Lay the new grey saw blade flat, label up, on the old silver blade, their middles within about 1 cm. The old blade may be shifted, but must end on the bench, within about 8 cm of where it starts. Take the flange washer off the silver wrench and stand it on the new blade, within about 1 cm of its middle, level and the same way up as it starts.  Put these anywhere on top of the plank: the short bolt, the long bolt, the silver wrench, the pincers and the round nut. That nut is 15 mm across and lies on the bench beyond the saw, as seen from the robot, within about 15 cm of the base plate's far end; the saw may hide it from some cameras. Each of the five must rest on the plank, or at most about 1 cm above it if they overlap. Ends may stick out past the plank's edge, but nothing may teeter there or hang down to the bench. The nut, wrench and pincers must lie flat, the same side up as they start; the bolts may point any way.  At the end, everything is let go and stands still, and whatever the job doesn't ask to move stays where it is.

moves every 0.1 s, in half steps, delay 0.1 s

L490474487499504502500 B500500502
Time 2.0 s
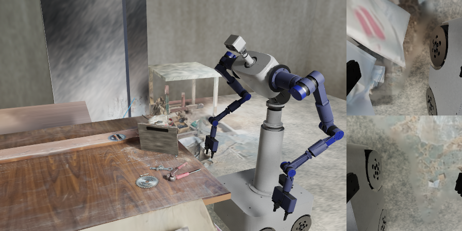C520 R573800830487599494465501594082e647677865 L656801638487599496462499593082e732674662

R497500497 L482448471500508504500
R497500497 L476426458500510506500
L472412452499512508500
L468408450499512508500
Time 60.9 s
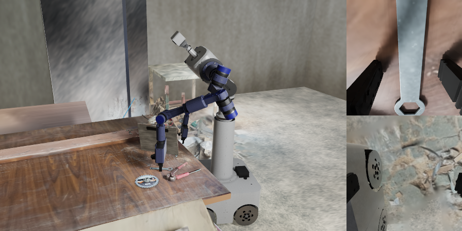C520 R519800901486599497492502600082e600677914 L478715629500600500508500600033e554606607

L500502500500500500476
L500502500500500500484
L500500500500500500484
L500500502500500500484
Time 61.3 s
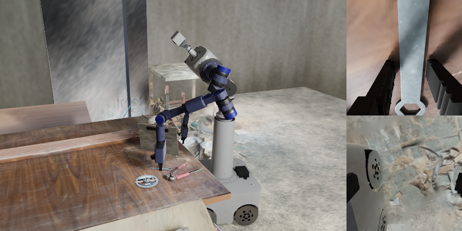C520 R519800901486599497492502600082e600677914 L478715629500600500509500600025e554605607

L500494500
L500486500
L490456497
L479430492
L454418483
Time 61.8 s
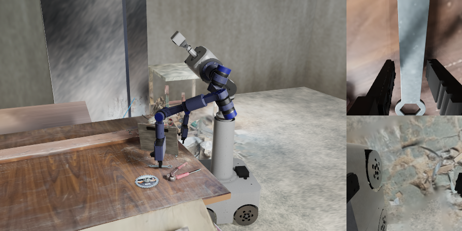C520 R519800901486599497492501600082e600677914 L476707629501600500509500600025e553604607

L436414477
L455448487
L486484496
hold
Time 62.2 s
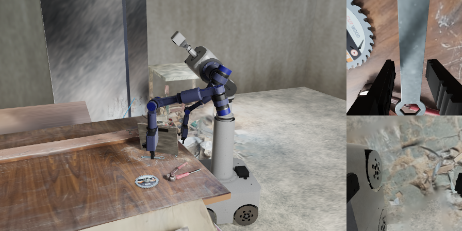C520 R519800901486599497493502600082e600677914 L467695626500600500509500600025e549600608

hold
hold
L494500499498502500490e492498501
L478494498494506499490e475490505
L456486495490514499490e451482511
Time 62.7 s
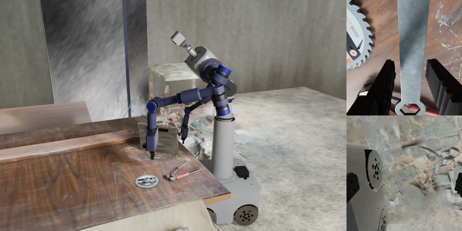C520 R519800901486599497492502600082e601677914 L466695626500600499510501599025e546599609

L432478501486522498490e425474520
L410476514484528498490e404474532
L391476536484534498490e387478544
L378480567486538498490e373484560
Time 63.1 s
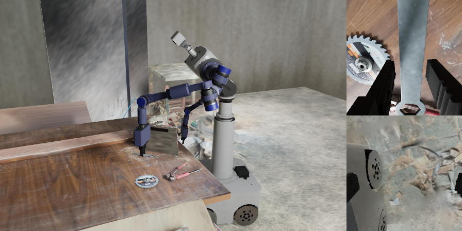C520 R519800901486599497492502600082e600677914 L448689628499599487530512595025e529595615

L370486600488542499490e365496576
L370496635492546497490e363510591
L379512670496548496490e365524608
L396524698500548496490e376536621
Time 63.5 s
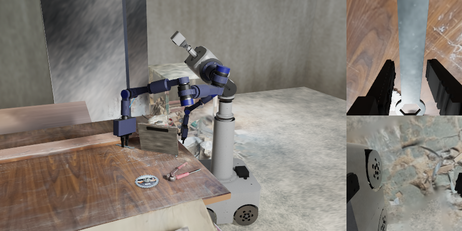C520 R519800901486599497492501600082e600677914 L420688654495598482559517579025e502596633

L420534718505548494490e391546627
L445540729509546493490e407554631
L469542728513542491490e425556631
L491542714515536492490e444556623
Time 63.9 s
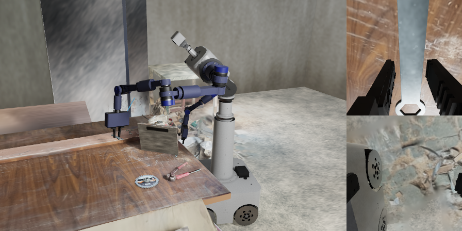C520 R519800901486599497492501600082e600677914 L407695700495599490583510555025e482605658

L507538692513530491490e462552609
L517532659511526491490e474544592
L519522619511520493490e485532567
L515514568506510497490e494518538
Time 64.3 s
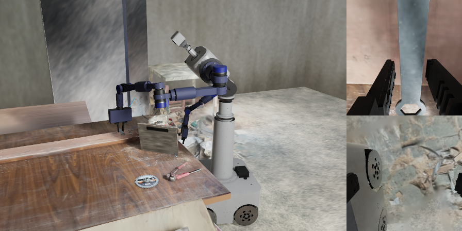C520 R520800902486599497493501600082e601677914 L409701735499600500592501538025e475614677

L505506525e499508514
L500500504
hold
hold
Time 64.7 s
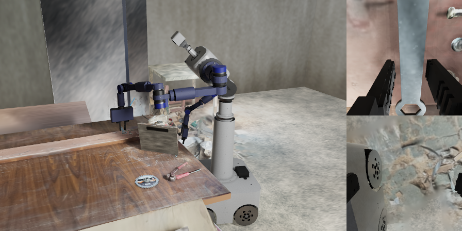C520 R520800902486599498493501600082e601677914 L410702738500600500593500537025e474616681

hold
L500512498
L500524498
L500526498
L500526498
L500520500
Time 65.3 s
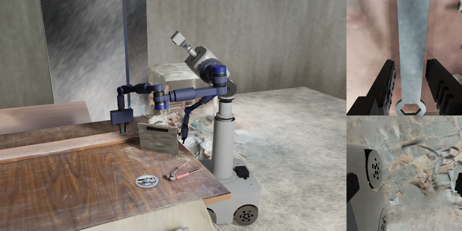C520 R520800902486599498493501600082e601677914 L410706737500600500593500538025e474618681

L500514500
L500506500500500500514
L500500500500500500514
L500500500500500500508
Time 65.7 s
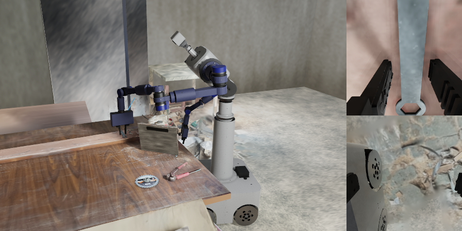C520 R520800902486599498493501600082e601677914 L410708737500600500593500538038e475619682

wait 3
L500488500
L500478500
L500452500
L500426500
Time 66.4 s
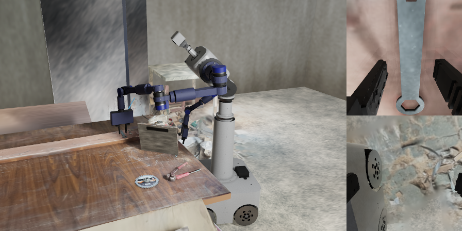C520 R520800902486599497493501600082e601677914 L410704738500600500593500537038e474617681

L498450500
L498486498
hold
hold
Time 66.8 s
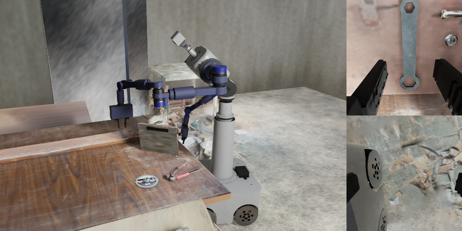C520 R520800902486599497493501600082e601677914 L409697738499600500593501537038e474612679

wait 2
L499498488498498500500e501498494
L495494453496490500500e504490476
L490488406492480499500e511480451
L490480360490470501500e520472428
L496474321486460503500e530464405
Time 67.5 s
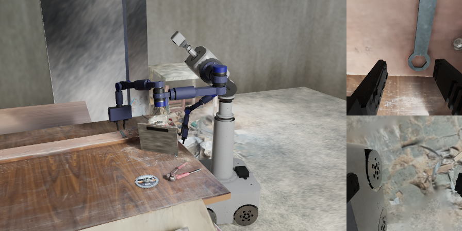C520 R520800902486599498493501600082e601677914 L408695721500600495587502549038e477609670

L510468290484454500500e543460392
L530464268486448499500e558458381
L553462256486440499500e575456373
L581464255488436499500e593460373
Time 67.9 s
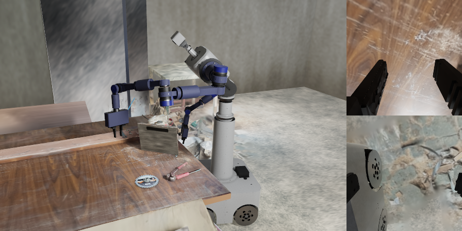C520 R520800902486599498493501600082e601677914 L414688673505599485562509578038e489601648

L611470264490434497500e611466375
L637480281492430495500e624474384
L656490309497430494500e635486395
L669502341503432492500e644498408
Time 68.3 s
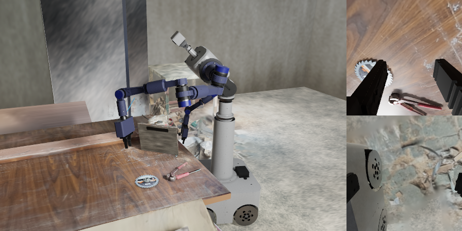C520 R520800902486599498493501600082e601677914 L442684627517597484516513598038e513596624

L676516375507434493500e647512423
L676528410509438491500e645524439
L667536443511442491500e637532454
L650540473513448491500e626538469
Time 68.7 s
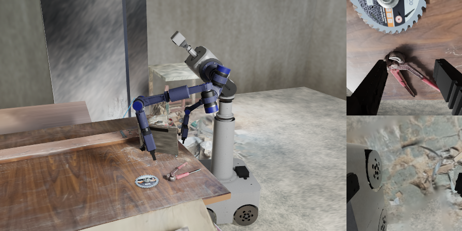C520 R519800902486599497493501600082e601677914 L479689607527596500471508595038e542600610

L629540497515456492500e611542481
L607538511515464494500e593542492
L582532519513470493500e575536498
L560526519509478495500e552526500
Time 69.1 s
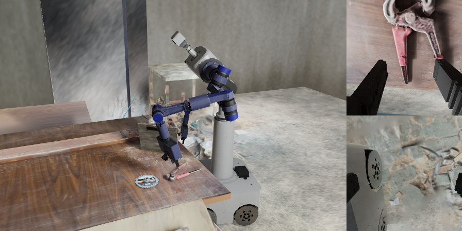C520 R519800901486599497492501600082e600677914 L503697608529594519445501583038e562607607

L535516512504488496500e530516499
L513506506e510508499
hold
hold
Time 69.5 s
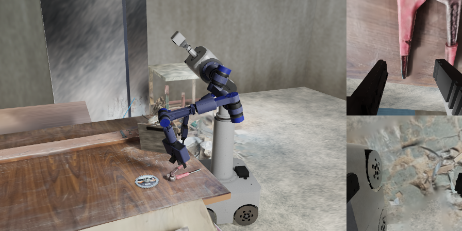C520 R519800901486599497492501600082e600677914 L507699610530593522441500581038e568609607

hold
hold
L496512498500502500500
L494524495
L494528495500504500500
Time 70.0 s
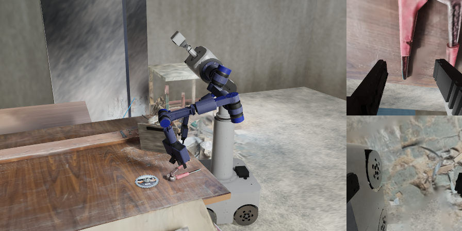C520 R519800901486599497492501600082e600677914 L507701609530593522441500581038e567609607

L494526495
L494526495500504500500
L496528496
L496528496500504500500
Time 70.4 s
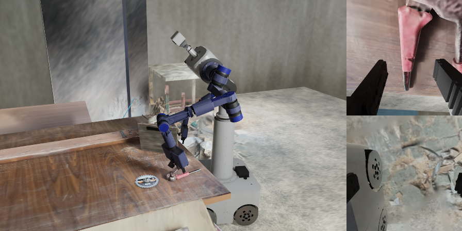C520 R519800901486599497492501600082e600677914 L506706608531593521443500582038e563608607

L496526498
L498526500
L500526500
L500516500
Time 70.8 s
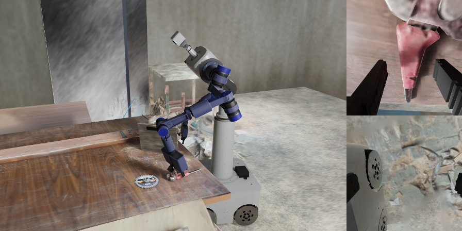C520 R519800901486599497492501600082e600677914 L505712608531593521444500583038e560608607

L500510500
L500508500
L500506500502500500462
L500502500502500500462
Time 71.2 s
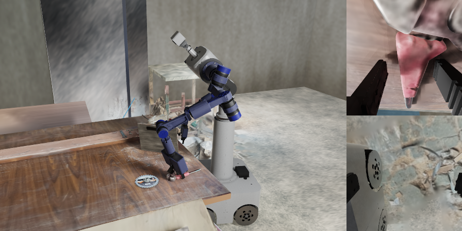C520 R519800901486599497492501600082e600677914 L505713608531593521444500583025e559608607

L500500500500500500475
L500500500500502500482
L500500500500500500482
L500500502500500500482
L500492500
L500486500
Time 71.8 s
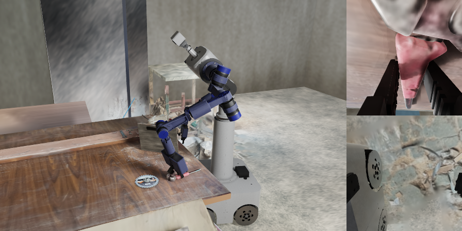C520 R519800901486599497492501600082e600677914 L505713608531593521445500583019e560608607

L500456500
L500426500
L498452500
L498488500
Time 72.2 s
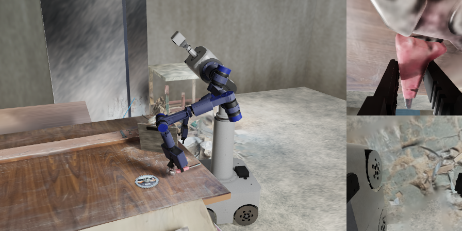C520 R519800901486599497492501600082e600677914 L505703608531593521445499583019e563608607

hold
hold
hold
L496500500e496498500
L490498499500506502490e490496501
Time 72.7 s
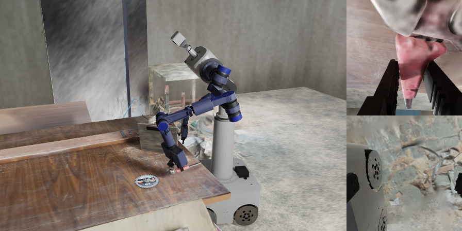C520 R519800901486599497492501600082e600677914 L505703608531593521445500583019e563608607

L480496496498514504490e482492500
L469496493498518504490e472488501
L457492491499524506490e462486502
L449492490497530508490e455484503
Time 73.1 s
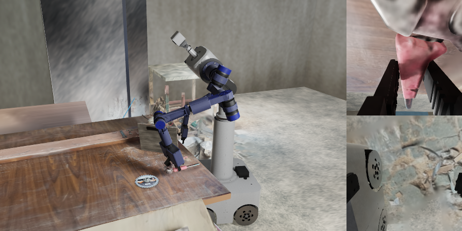C520 R519800901486599497492501600082e600677914 L499702606530594516457498590019e558606607

L440492493497536508490e449482505
L430492494497542508490e441482508
L420490497497546510490e434480511
L413490505497550510490e430478516
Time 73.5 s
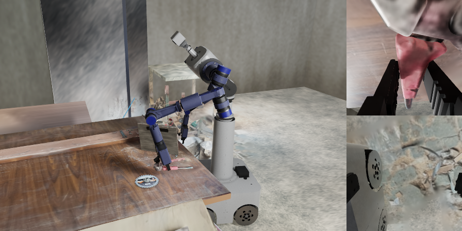C520 R519800901486599497492501600082e600677914 L484700605527596506486498599019e546602609

L402488509497556510490e423478520
L396488517495560508490e419480527
L390488526495562508490e414482533
L385490538497566506490e413484537
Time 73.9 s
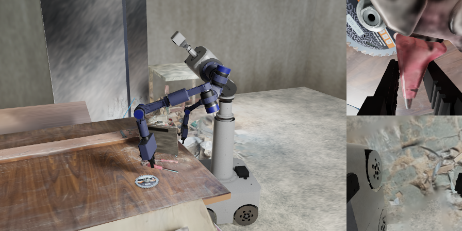C520 R519800901486599497492502600082e600677914 L463697608520598493530501595019e530597614

L382492547495568506490e413486545
L379494559495570506490e412488549
L380494569496574504490e414490555
L380496583494576503490e415492561
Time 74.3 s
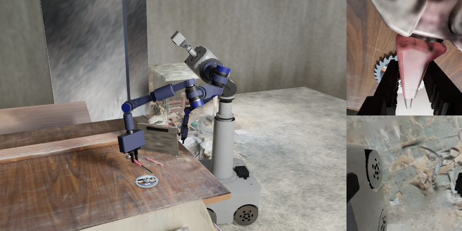C520 R519800901486599497492502600082e600677914 L438695620510598482575505566019e512595624

L383498594494576503490e418496567
L386500606494576501490e420500572
L391502617494576501490e423504578
L397506628494574499490e429506581
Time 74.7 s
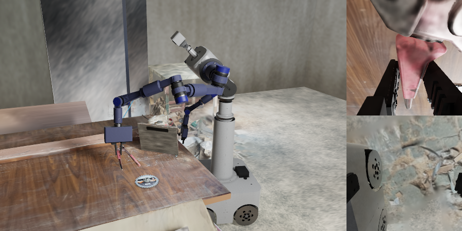C520 R519800901486599497492502600082e600677914 L414695641496597476599508514019e496594638

L407506633492574499490e435508583
L416508640492572501490e443510582
L424510643494570501490e449512581
L434510648494568501490e455514584
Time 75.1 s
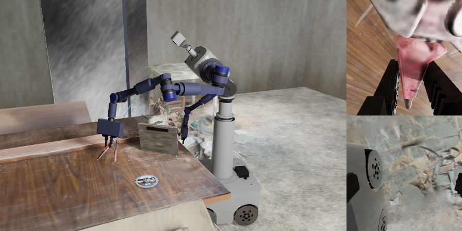C520 R519800901486599497492502600082e600677914 L395697669483596477591507460019e484596655

L446510647492566501490e461514582
L456512642492562501490e467514579
L465512639492558501490e472516575
L472510632494554501490e476516572
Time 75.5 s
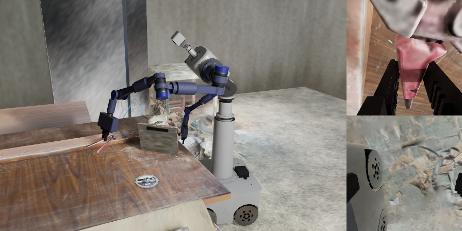C520 R519800901486599497492502600082e600677914 L385699699473595482563504422019e476599671

L479508622494548501490e481514564
L486508611494542501490e486512559
L491508600496538502490e488510551
L495506582498530504490e494508540
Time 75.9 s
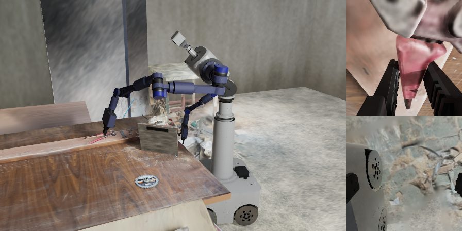C520 R519800901486599497492502600082e600677914 L382701723467594489534501406019e473601683

L497506566498524502490e495508532
L499504546496518502490e495506526
L499502528498510502490e498504514
L499502510e499502506
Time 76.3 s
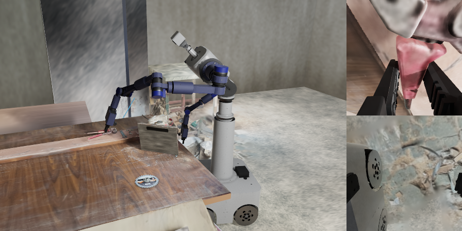C520 R519800901486599497492502600082e600677914 L381701733464593492522500402019e472602689

hold
hold
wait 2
L500512500
L500522500
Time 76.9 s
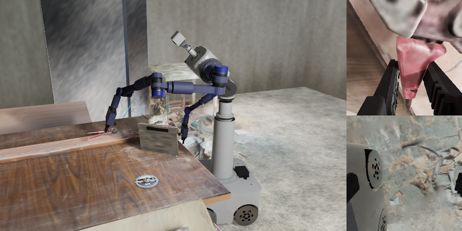C520 R519800901486599497492502600082e600677914 L381702733464593492521500402019e472603689

L500526500500498498490
L502528500
L502522500
L500514500
